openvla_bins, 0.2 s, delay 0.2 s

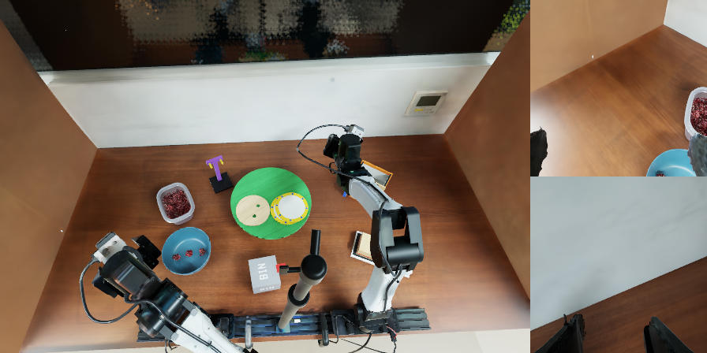R 251 -133 1022, 1 -59 81, 91 34 24, 35. L -351 192 688, -70 -21 69, 61 -67 42, 90. Camera 1012, -2 -55 -83

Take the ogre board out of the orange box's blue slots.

132 158 117 156 106 168 95 128 128 128 128 128 128 243
